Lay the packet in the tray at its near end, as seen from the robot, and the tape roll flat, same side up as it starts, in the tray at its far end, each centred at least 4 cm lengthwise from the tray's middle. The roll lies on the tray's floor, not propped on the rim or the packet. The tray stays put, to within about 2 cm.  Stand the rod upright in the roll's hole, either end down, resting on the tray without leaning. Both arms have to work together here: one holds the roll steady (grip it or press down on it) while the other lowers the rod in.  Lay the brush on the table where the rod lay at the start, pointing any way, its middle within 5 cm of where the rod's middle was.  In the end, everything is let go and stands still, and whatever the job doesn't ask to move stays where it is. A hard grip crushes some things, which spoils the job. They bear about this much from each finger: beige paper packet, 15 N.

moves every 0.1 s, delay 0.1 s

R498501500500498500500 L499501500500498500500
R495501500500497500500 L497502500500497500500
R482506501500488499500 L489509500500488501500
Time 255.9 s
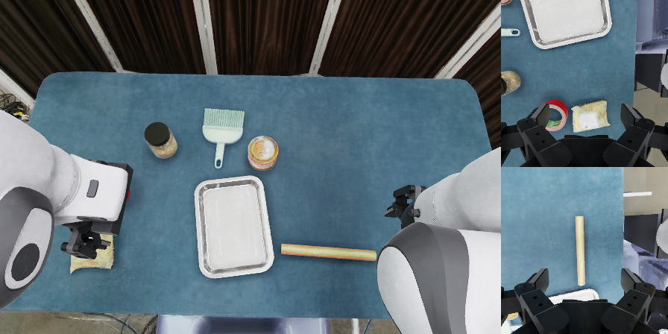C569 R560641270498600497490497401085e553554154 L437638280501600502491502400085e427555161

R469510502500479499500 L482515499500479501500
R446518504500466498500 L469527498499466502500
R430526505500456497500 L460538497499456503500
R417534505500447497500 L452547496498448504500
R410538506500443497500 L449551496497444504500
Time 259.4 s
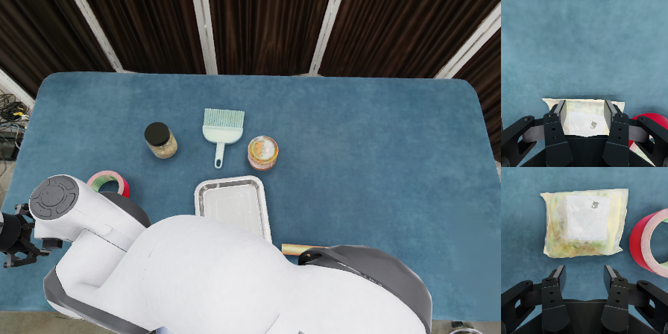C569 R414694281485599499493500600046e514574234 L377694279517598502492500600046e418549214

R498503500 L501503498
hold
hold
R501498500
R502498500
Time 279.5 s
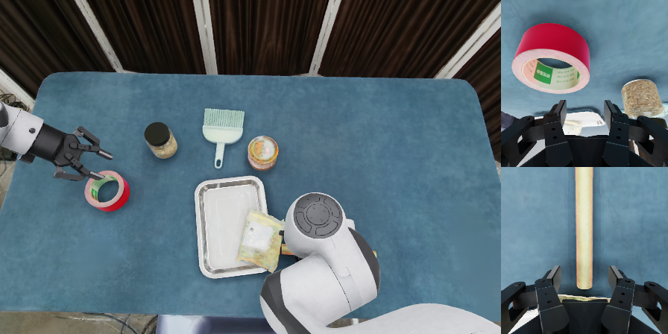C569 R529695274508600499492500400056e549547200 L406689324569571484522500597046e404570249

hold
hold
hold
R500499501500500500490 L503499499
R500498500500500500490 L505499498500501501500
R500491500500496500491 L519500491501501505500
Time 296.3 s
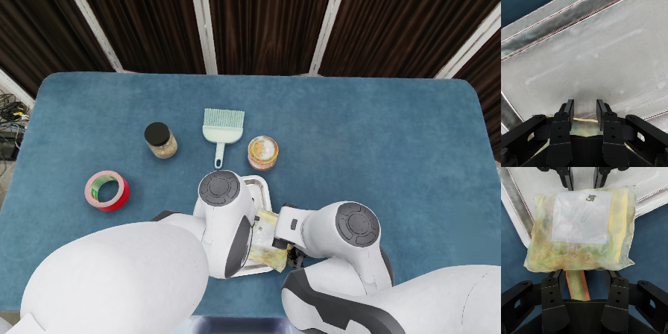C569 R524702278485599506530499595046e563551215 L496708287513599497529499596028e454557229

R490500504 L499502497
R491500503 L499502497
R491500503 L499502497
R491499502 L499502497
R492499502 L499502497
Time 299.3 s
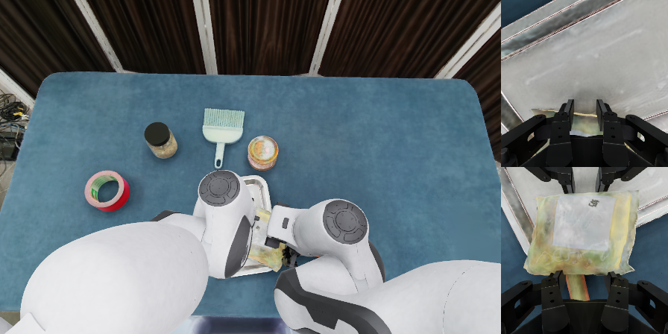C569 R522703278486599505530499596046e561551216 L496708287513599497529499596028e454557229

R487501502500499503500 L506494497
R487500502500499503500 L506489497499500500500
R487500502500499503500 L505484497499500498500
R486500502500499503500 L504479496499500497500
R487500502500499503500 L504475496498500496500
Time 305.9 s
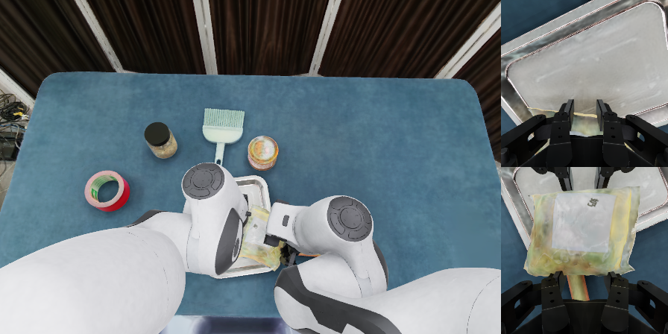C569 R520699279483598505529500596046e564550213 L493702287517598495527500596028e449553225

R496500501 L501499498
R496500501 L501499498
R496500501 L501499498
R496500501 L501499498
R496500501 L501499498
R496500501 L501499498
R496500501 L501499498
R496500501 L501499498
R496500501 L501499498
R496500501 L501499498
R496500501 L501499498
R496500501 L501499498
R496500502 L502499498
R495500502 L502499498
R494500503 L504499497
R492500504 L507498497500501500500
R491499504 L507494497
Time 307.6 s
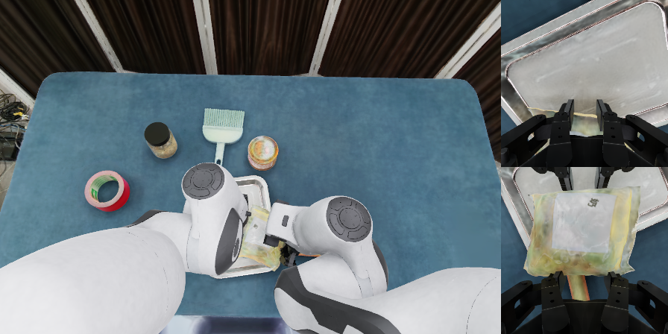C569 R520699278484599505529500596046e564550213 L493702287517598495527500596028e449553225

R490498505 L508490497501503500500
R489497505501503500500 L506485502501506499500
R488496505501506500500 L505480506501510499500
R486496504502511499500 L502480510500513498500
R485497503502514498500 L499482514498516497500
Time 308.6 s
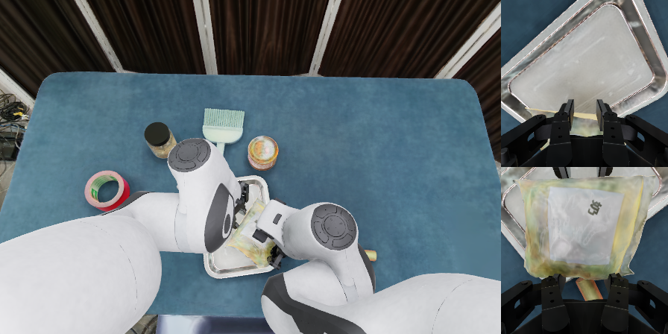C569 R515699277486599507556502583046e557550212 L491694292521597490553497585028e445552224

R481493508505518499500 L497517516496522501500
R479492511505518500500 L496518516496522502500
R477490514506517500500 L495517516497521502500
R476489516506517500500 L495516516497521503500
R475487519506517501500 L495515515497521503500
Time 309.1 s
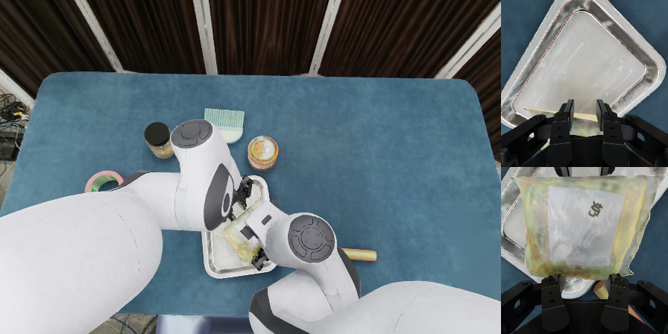C569 R509700275490599510575501566046e551550212 L490694297518597484573497568028e445554228

R475487520505518501500 L494515514497522503500
R475488520504518501500 L494516514497522502500
R475491519503518501500e500503510 L493517512497522502500
R475493519502518501500e503505514 L493518511497522503500
R474495518501518502500 L492518509497521503500
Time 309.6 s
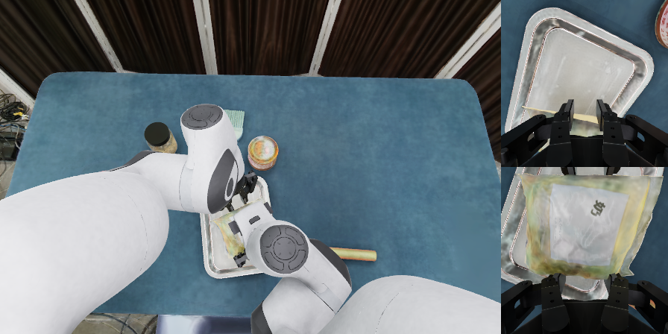C569 R503699275493599514588500547046e549550213 L490694301514597481587497549028e447556231

R473497518500517502500 L492518508496521503500
R473498517500516502500 L493517506496521503500
R474497517501515501500 L494516505496521503500
R480497518501514501500 L495516503497519503500
R485497519501512501500 L495517500497517504500
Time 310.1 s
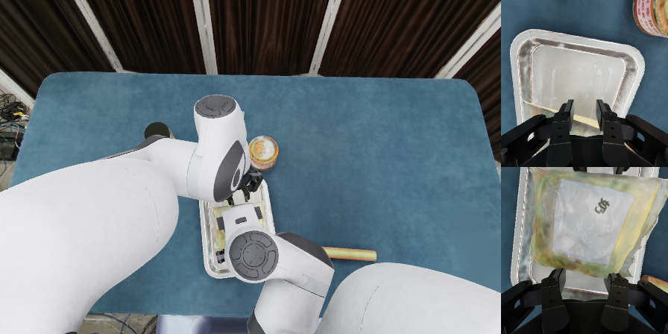C569 R494700274496599515597500523046e549551217 L492695304509597479597497524028e448558235

R491500520501509501500 L492520499497512504500
R495503521501506501500 L490524498496509504500
R499508523501504501500 L488528499496506503500
R503512524e519515534 L487532500497504503500
R506513525e520516534 L487533500497503503500
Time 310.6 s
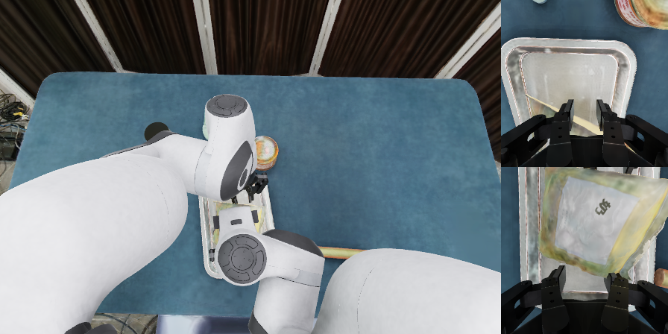C569 R492702274496599516599501514046e550554222 L494697304507597478599497515028e450559237

R507513525501501499500 L488532500498502503500
R507510522 L487528502499502503500
R507508518e517512521 L486523505499502503500
R508503513501499498500e517508514 L485517502499501503500
R508499511 L485512499499500503500
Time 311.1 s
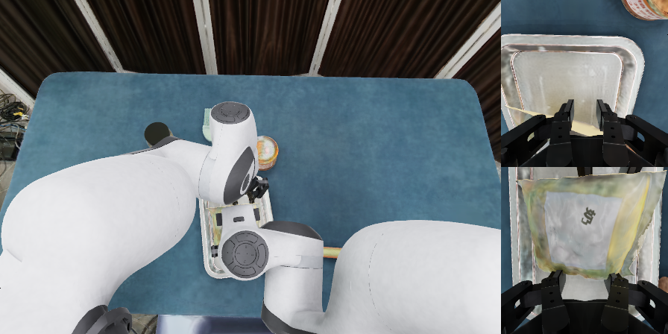C569 R492705276496599516599502514046e555557228 L494701303506597477599497515028e451561239

R508499511 L485512499499500503500
R508499511 L485512499499500503500
R508500511501499497500 L485512499499500503500
R508500511501499497500 L485512499499500503500
R508500511501499497500 L485512499499500503500
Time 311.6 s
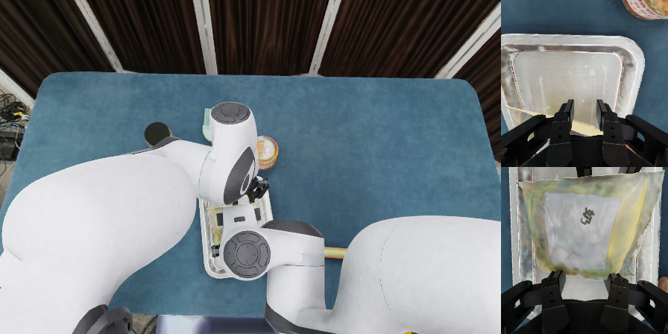C569 R492704276495599516599503514046e557557229 L494701303506597477599497515028e451561239

R508500511501499497500 L485512499
R507500511 L486511500
R505499510 L490508501
R504500508 L493505500
R504500507 L496503498
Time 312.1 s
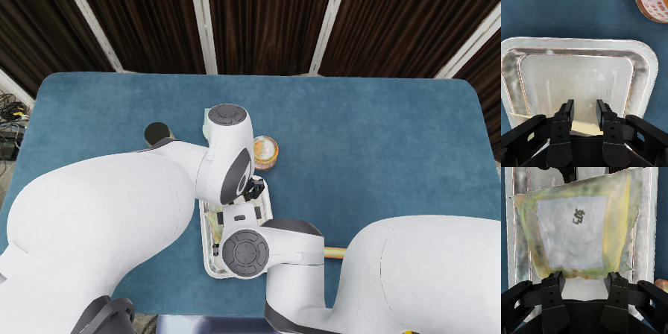C569 R493704277497599517599501514046e557557229 L491704303504597477599499515028e451562240

R504500506 L498501497
R504500505 L499500497
R503500505 L500500497
hold
R498502496 L501498500
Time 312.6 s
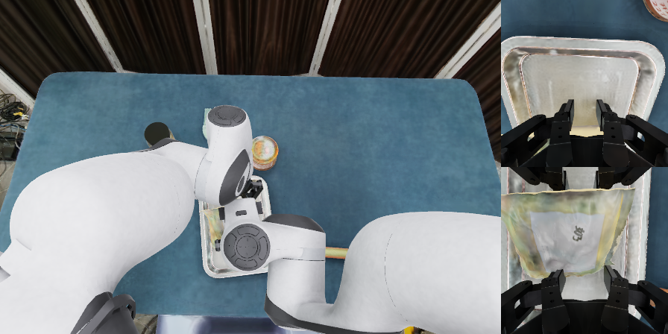C569 R495704280498598517599499514046e558558230 L490705303503597476599500515028e451562241

R498502495 L501498500
R498502495 L501498500
R498501495 L501498501
R498501495 L501498501
R498501496 L502498501
R499501496 L502498501
R499501496 L502498501
R499501496 L501498502
R499501496 L501498502
R500501497 L501498502
R500501497 L501498502
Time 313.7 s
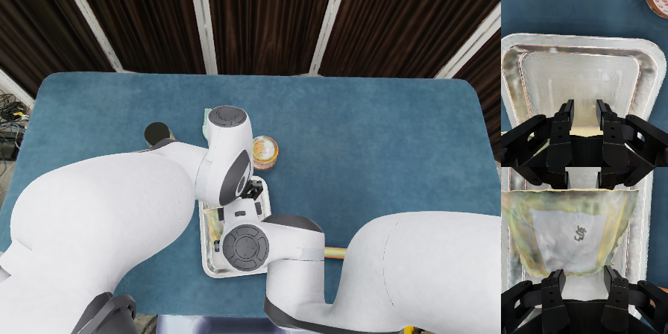C569 R494704279498599517599499515046e558558230 L490705302503597475599500515028e451562241

R500500498 L501498502
L501498502
L501498502
L501498502
L501498502
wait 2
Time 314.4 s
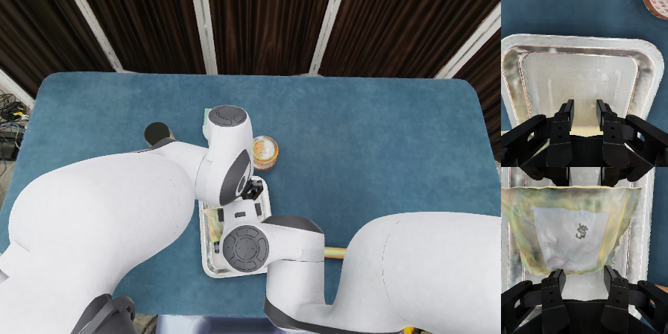C569 R494705279498599517599500515046e558558230 L491704303503597476599500514028e451562240

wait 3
R501500499
R502500498
R503499493
R504499488e511499498 L500501501
R506497485501500499500e511497494 L500503503
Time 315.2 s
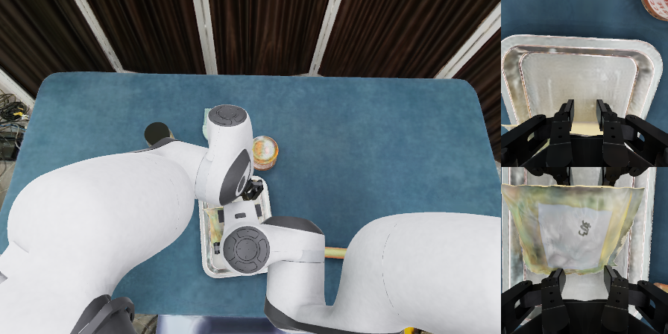C569 R494705277497599516599501514046e558557230 L491704303503597476599500515028e451562240

R507495484 L500504505
R509493487502498497500 L499506509
R511491491503497497500 L498509513499501500500
R511485496504497496500e497486473 L497512515
R512479499504497495500e491482464 L495515516
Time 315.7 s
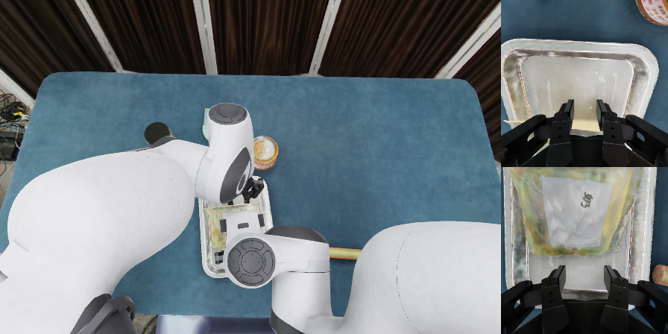C569 R494703272495599515599503514046e561556226 L491704305504597477599500515028e451562241

R511476502504497495500 L493515516499503500500
R512476503504497494500 L492514515498503500500
R512480502503498494500 L492512515498504500500
R510484500501498495500 L491510514498504500500
R511491499501498495500 L492509514499504500500
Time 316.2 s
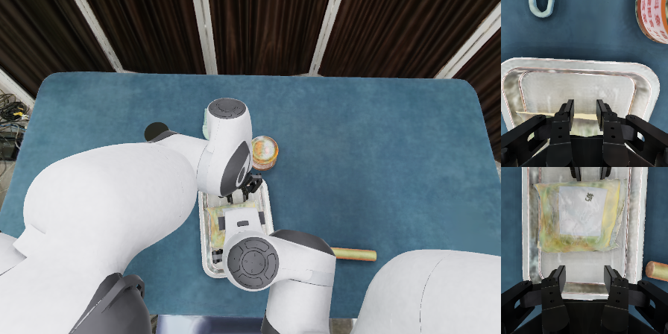C569 R494695272494599516599504513046e562552219 L490706308503597476599500515028e452565244

R511496499500498495500 L493508513499504500500
R507497502500498496500 L494507513499504500500
R503497504501498496500 L494507513498504500500
R502498504501497497500 L494507513498503500500
R502498504501497497500 L494507513498503500500
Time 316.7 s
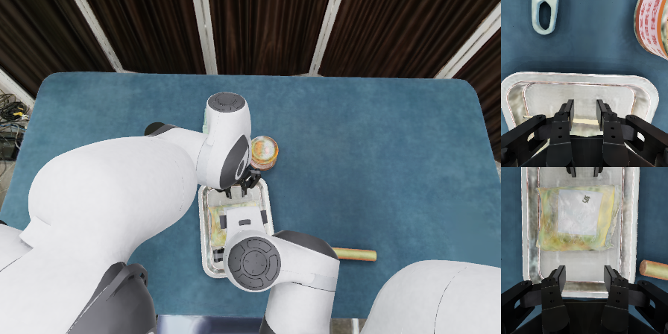C569 R495693272495599516599503512046e563551216 L489706312503597476599501514028e452566246

R502498504501497497500 L494507512499503500500
R502498504501497497500 L494507511499503500500
R502498504501497497500 L494507508499503500500
R502498504501497497500 L494507506499503500500
R502498504501498497500 L498505502499502499500
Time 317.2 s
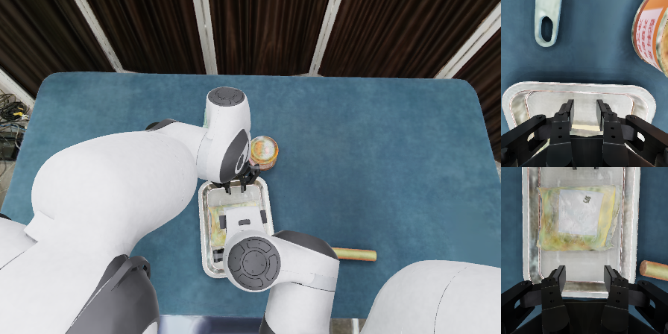C569 R494693273495599516599503514046e563551216 L489706315502597477599501514028e452567247

R503499503501499497500 L502503497
R503499502 L502503497
R503500502e500500500 L501503498
R503501501 L500503498
R502501501 L499503499
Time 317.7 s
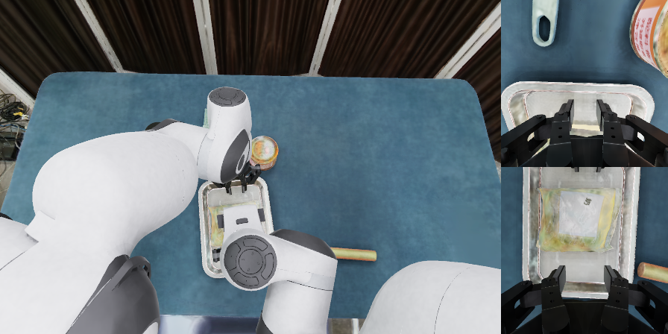C569 R495692273497599516599501515046e563551215 L489706314502597477599501513028e452567247

L499503499
L499503499
L499503499
L499503499
L499503499
L500503500
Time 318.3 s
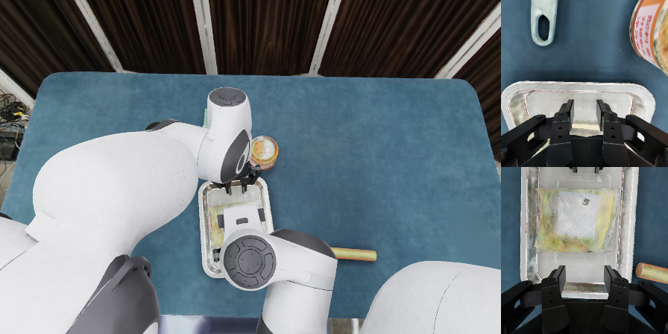C569 R495692273497599517599500515046e563551215 L489707314502597476599501512028e452567247

L500502500
hold
hold
hold
L502500501
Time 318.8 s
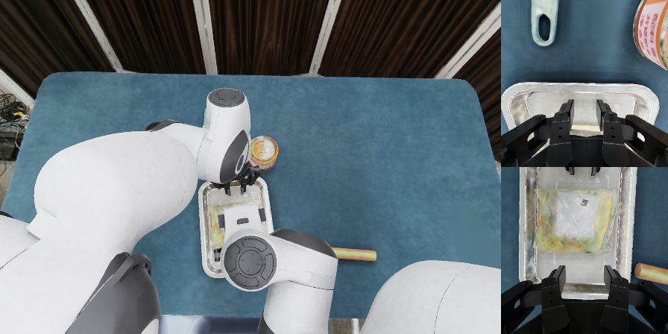C569 R495693273498598517599500515046e563551215 L489707314502597476599501512028e452567247

L502500501
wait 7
R500499500e502500500
R501498501500502501500e503500499
R502496503500506501500e503499496
R505493505500510502500e504498493
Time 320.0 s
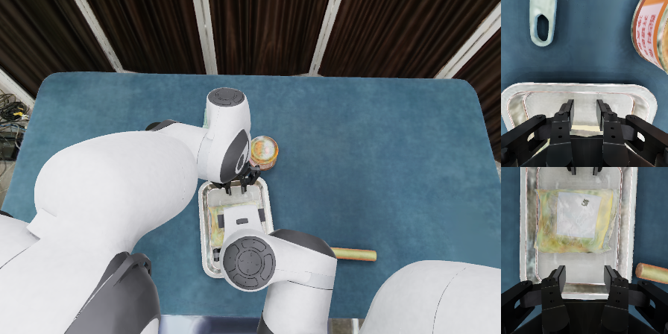C569 R495693274497598517599500514046e563551215 L489707314503597475599500512028e452568248

R507490507500513502500e504497489
R509488507500517503500e504496486
R512488507499520503500e502495483
R515489506499523502500e499494481
R518491504498526502500e496494479
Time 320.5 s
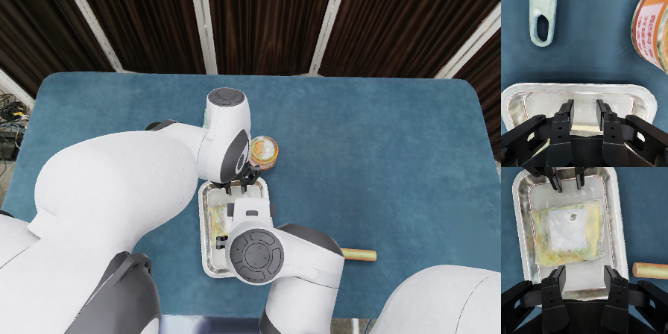C569 R497688278496598520600505493046e564550211 L489707314503597475599500512028e452568248

R521493503498528502500e492493478
R523496502498530502500e489493478
R526498502498531501500e485494479
R527501501497533501500e483494481
R528503500497534501500e481495483
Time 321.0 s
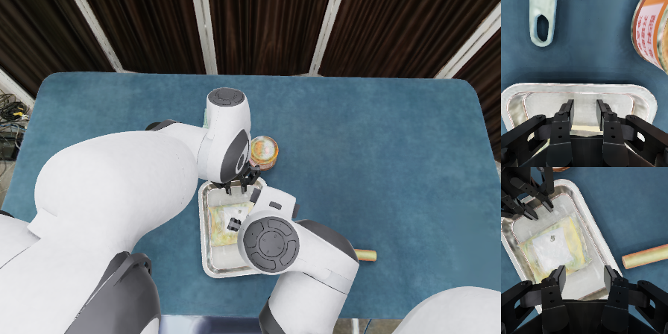C569 R505684281499598520590509457046e563548204 L489707314503597475599500512028e452568248

R528506499497534501500e480496485
R528508497496534501500e480497488
R528510495496535501500e480497491
R527512494495535501500e480498493
R526513493495534501500e480499496
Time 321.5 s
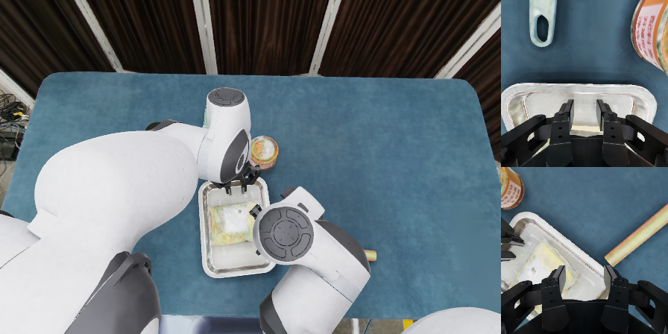C569 R513684282505598517566510426046e558547199 L489707314503597476599500512028e452568248

R525515491495533501500e481500498
R524515490495532501500e483500500
R522516489495531501500e485500502
R520515488495530502500e486501503
R518515488495528502500e488501504
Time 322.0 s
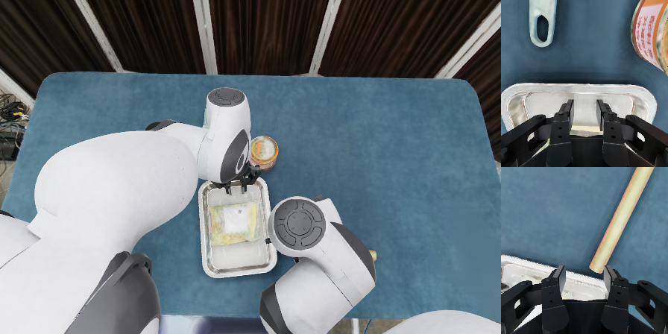C569 R523689279509599509527506404046e552547199 L489707314503597476599500512028e452568248

R516514488495525502500e490501505
R513513489495523501500e491501505
R511511489495520501500e493501505
R508510490496517501500e494501504
R506508492497513501500e496501504
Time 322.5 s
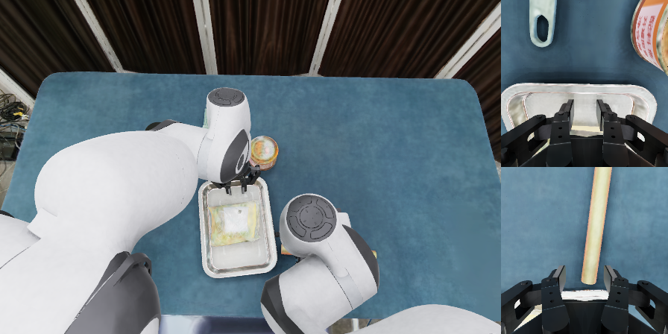C569 R528693276510600502500502400046e550547200 L489707314503597476599500512028e452568248

R504506493497510501500e497501502
R502504494498506502500e498500501
R501503495498504502500
R500502496498503501500
R500502496
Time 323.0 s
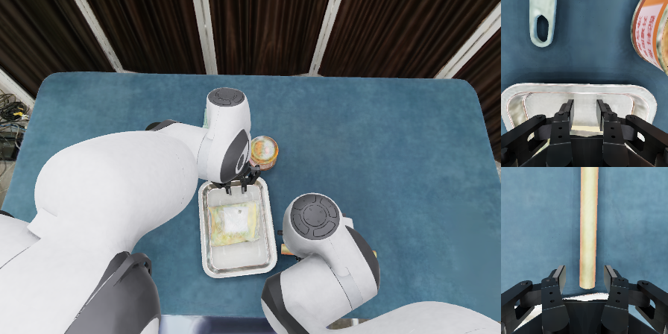C569 R529694275509600501493502400046e549547201 L489707314503597476599500512028e452568248

R500502497
R501502497
R501501498
hold
hold
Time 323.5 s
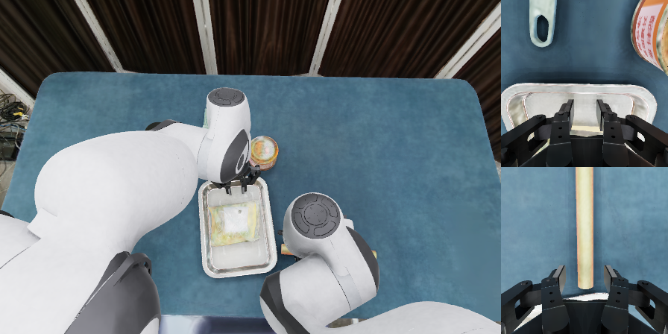C569 R529695274509600499491500400046e549547201 L489707314503597476599500512028e452568248

hold
hold
R500500501500498500510 L499499498500500500518
R500500501500499500510 L499499497499500500518
R500500501500499500509 L496497491496500499516
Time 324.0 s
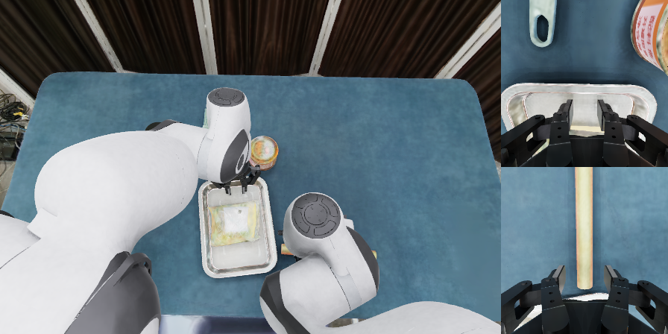C569 R529695274509600499491500400051e549547201 L489707314503597476599500512036e452568248

L494496486494501499500
L491496481492501499500
L489495478492501499500
L491495479494501500500
L494495479496500500500
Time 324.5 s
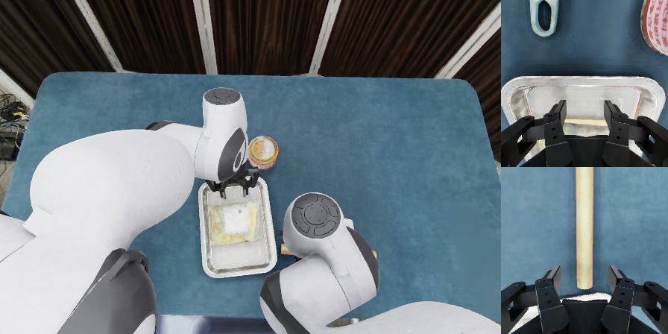C569 R529695274509600499492500400056e549547201 L488707311504595470599499511046e451568248

L498494477
L500492474
L501491469
L502492466
L502492464
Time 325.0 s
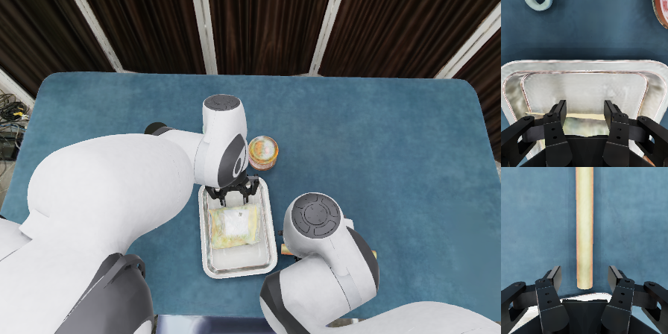C569 R529695274509600499492500400056e549547201 L488708304504594467599499510046e451566246

L502492464
L502492465
L502492467
L501492473
L500492479
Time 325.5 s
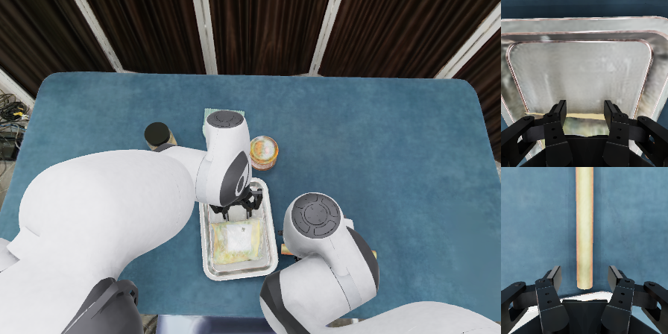C569 R529695274509600499492500400056e549547201 L490708295505594466600498509046e451563243

L498492485501498502500
L497492489501498502500
L497492492501498502500
L498492493501498502500
L497492496501498502500
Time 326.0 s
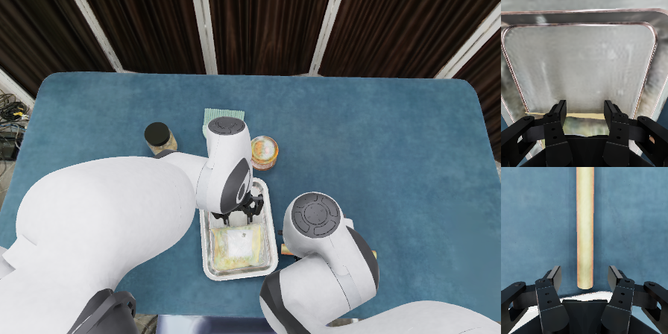C569 R529695274509600499492500400056e549547201 L491708293504594466600499509046e451562241

L497492499
L496485504
L495479509
L494466509
L493455507499499501500
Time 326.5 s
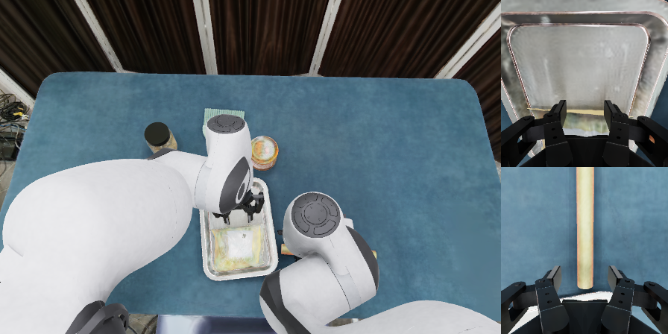C569 R529695274509600499492500400056e549547201 L491703294505595468599498511046e449560238

L483453509497495501500
L474456511496491501500
L453470517493482500500
L437483521490475499500
L422494526487469497500
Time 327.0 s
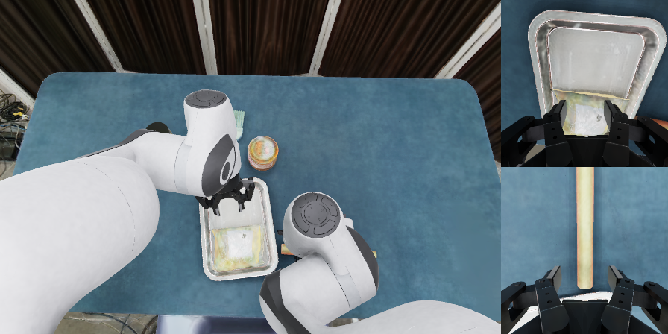C569 R529695274509600499492500400056e549547201 L481689298510593466597499525046e443556233

L414499529486465495500
L412500532486464493500
L413502535486464492500
L415503536487464490500
L416505538487465489500
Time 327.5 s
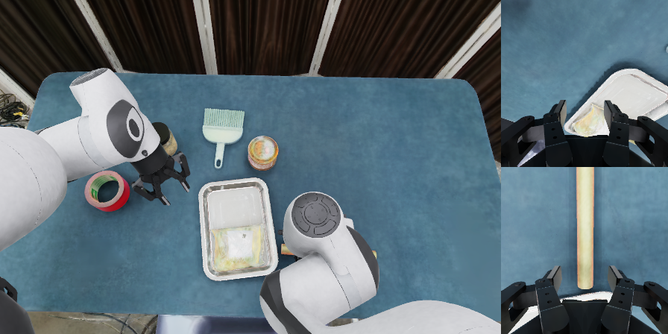C569 R529695274509600499492500400056e549547201 L446687307536586464573498568046e431557238

L416506538488465488500
L416506539489466487500
L422506537491469488500
L429506534492472489500
L448506527494479492500
